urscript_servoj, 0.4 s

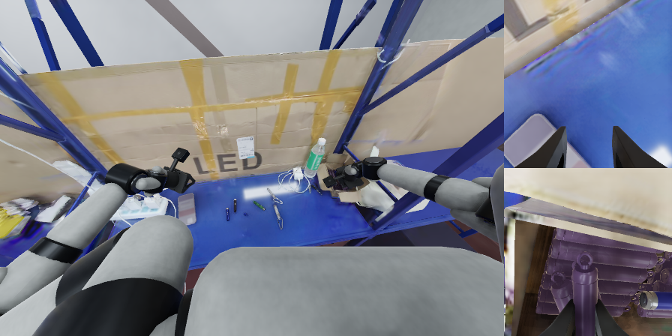R joints -31 53 -46 -83 -40 10 -57, 529 -366 54, 18 -19 -97, 97 22 13, 10. L joints 29 69 34 -137 58 53 -14, 460 307 175, 58 -28 -77, -42 -91 1, 26. Torso joints 696. Base. Camera 66 62 652, 70 1 -72, 0 -100 -1
servoj([-0.5374, 0.9167, -0.8059, -1.4471, -0.7043, 0.1757, -0.9886]) # right
rq_move(225) # right
servoj([0.5029, 1.1973, 0.5899, -2.3855, 1.0110, 0.9324, -0.2454]) # left
rq_move(180) # left
set_torso([0.696])
set_base([0.000, 0.000, 0.0000])

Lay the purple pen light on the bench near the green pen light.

servoj([-0.5385, 0.9164, -0.8061, -1.4516, -0.7042, 0.1792, -0.9874]) # right
rq_move(255) # right
rq_move(182) # left
set_base([0.000, 0.000, -0.0002])
